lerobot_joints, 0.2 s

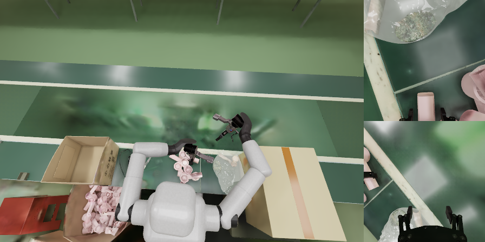R joints 90 43 -105 -55 38 48 73, 505 -305 136, -7 28 -96, 73 -64 -24, 71. L joints -83 1 112 -77 -43 46 -43, 340 -109 35, -8 -16 -98, -94 33 2, 58. Camera 72 -28 1256, 44 2 -90, 5 -100 0
{"right_j1.pos": 89.7, "right_j2.pos": 43.0, "right_j3.pos": -104.7, "right_j4.pos": -54.7, "right_j5.pos": 38.5, "right_j6.pos": 47.7, "right_j7.pos": 73.3, "right_grip.pos": 100, "left_j1.pos": -82.9, "left_j2.pos": 0.9, "left_j3.pos": 111.6, "left_j4.pos": -76.6, "left_j5.pos": -42.6, "left_j6.pos": 46.1, "left_j7.pos": -42.8, "left_grip.pos": 83}

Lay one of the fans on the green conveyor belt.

{"right_j1.pos": 89.7, "right_j2.pos": 43.0, "right_j3.pos": -104.7, "right_j4.pos": -54.7, "right_j5.pos": 38.5, "right_j6.pos": 47.7, "right_j7.pos": 73.3, "right_grip.pos": 100, "left_j1.pos": -82.6, "left_j2.pos": 0.8, "left_j3.pos": 111.8, "left_j4.pos": -76.3, "left_j5.pos": -42.5, "left_j6.pos": 45.9, "left_j7.pos": -42.6, "left_grip.pos": 25}
